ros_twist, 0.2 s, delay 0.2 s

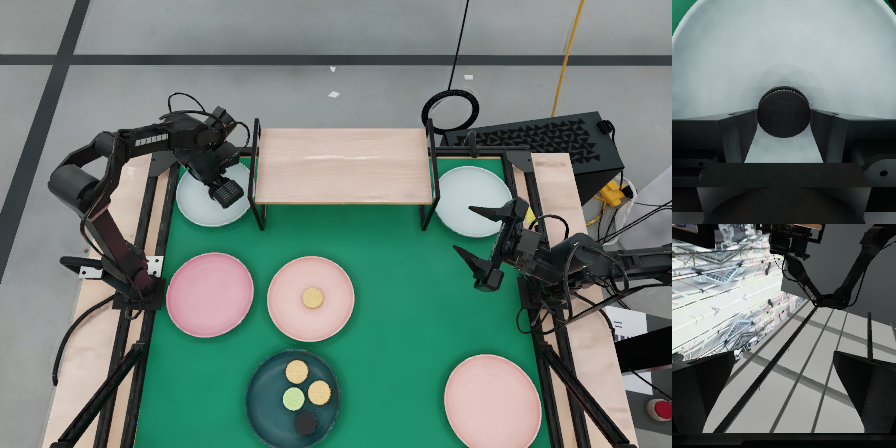R 59 -237 236, 38 91 18, -90 41 -17, 80. L 249 312 36, -2 0 -100, 72 70 -2, 42. Camera -281 8 1018, 41 0 -91, 0 -100 0

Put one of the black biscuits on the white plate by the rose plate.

right_twist: {linear: {x: 0.000, y: 0.000, z: 0.000}, angular: {x: 0.00, y: 0.00, z: 0.00}}
right_gripper: {position: 0.080}
left_twist: {linear: {x: -0.001, y: -0.001, z: -0.014}, angular: {x: 0.00, y: 0.00, z: 0.00}}
left_gripper: {position: 0.059}
